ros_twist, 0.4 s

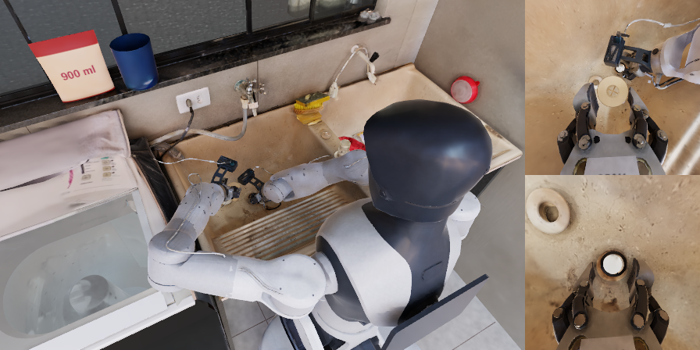R 566 81 22, 55 20 -81, 38 -92 3, 59. L 523 187 205, 48 -57 -67, -77 -64 0, 55. Camera -223 436 1261, 56 -28 -78, -44 -90 0

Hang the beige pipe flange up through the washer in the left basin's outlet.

right_twist: {linear: {x: -0.060, y: -0.041, z: 0.120}, angular: {x: 0.00, y: 0.00, z: 0.00}}
right_gripper: {position: 0.060}
left_twist: {linear: {x: 0.000, y: 0.000, z: 0.000}, angular: {x: 0.00, y: 0.00, z: 0.00}}
left_gripper: {position: 0.048}
